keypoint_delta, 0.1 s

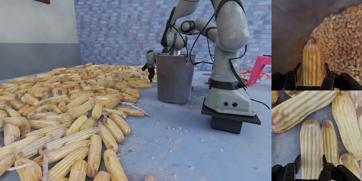R 190 400 1702, 12 94 31, 46 -33 82, 49. L 266 266 1080, -16 94 -30, 42 34 84, 55. Camera 429, 0 30 95, 100 0 0

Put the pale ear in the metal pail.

R497468500516487531479513465 L507473501495502506489496497
